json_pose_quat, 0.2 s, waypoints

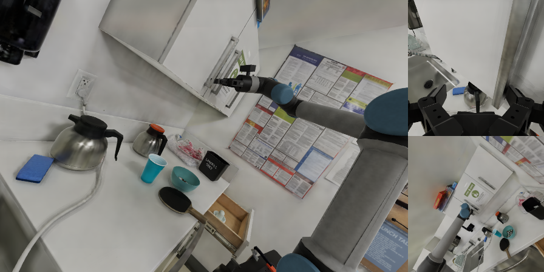R 634 208 552, 29 84 -47, 95 -33 0, 85. Camera 55 654 433, 71 -69 -15, -53 -66 52
{"arm": {"position": [0.634, 0.208, 0.552], "rotation": [0.301, -0.697, -0.497, -0.421], "gripper": 0.085}}

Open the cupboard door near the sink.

{"arm": {"position": [0.617, 0.204, 0.552], "rotation": [0.288, -0.712, -0.476, -0.429]}}
